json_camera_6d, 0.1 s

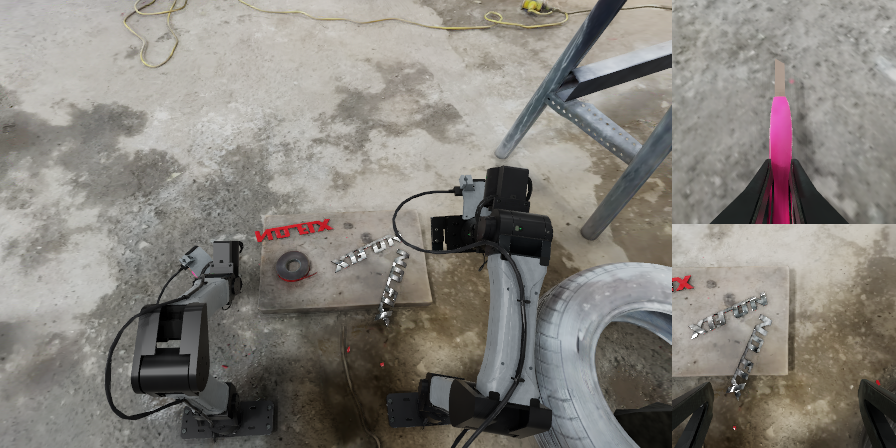R 244 20 766, -5 3 100, 100 -4 5, 98. L -342 151 1020, -55 8 83, 61 -65 46, 13. Camera 949, 1 -53 -85
{"right": {"position": [0.244, 0.020, 0.766], "rotation": [-0.039, -0.999, 0.028, 0.998, -0.038, 0.046], "gripper": 0.098}, "left": {"position": [-0.342, 0.151, 1.020], "rotation": [-0.573, -0.760, -0.308, 0.607, -0.646, 0.464], "gripper": 0.013}}

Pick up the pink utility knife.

{"right": {"position": [0.244, 0.020, 0.766], "rotation": [-0.039, -0.999, 0.028, 0.998, -0.038, 0.046], "gripper": 0.098}, "left": {"position": [-0.345, 0.132, 1.012], "rotation": [-0.563, -0.743, -0.362, 0.599, -0.668, 0.441], "gripper": 0.006}}
